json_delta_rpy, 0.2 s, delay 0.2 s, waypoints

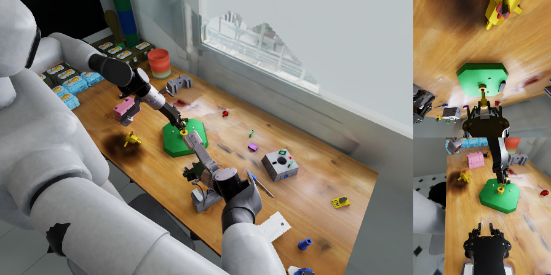R 301 -135 65, 13 75 -65, 98 -18 -1, 26. L 405 24 96, 42 -28 -86, 56 83 0, 20. Camera 49 -447 735, 45 43 -78, 69 -73 0

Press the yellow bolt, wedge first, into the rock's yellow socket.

{"right": {"position": {"x": 0.6, "y": 0.0, "z": 0.7}, "rotation": {"roll": 0.0, "pitch": 0.0, "yaw": -0.1}, "grip": 0.38}, "left": {"position": {"x": -0.4, "y": -0.7, "z": -7.0}, "rotation": {"roll": -0.1, "pitch": 0.5, "yaw": -0.6}, "grip": 0.00}}
